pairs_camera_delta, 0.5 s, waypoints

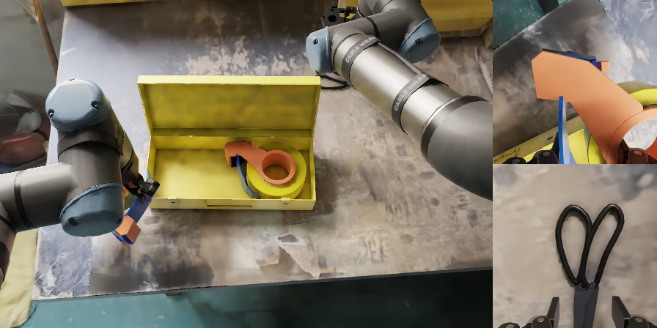R 255 -212 1104, 1 42 91, 22 -89 41, 53. L -213 53 879, 1 42 91, -89 -41 20, 48. Camera 957, -1 -42 -91

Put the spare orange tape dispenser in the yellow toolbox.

R: position x=+0 y=+0 z=+0 | L: position x=+111 y=-83 z=+43 rotation rx=-0.7 ry=-20.5 rz=-44.4 grip=-40
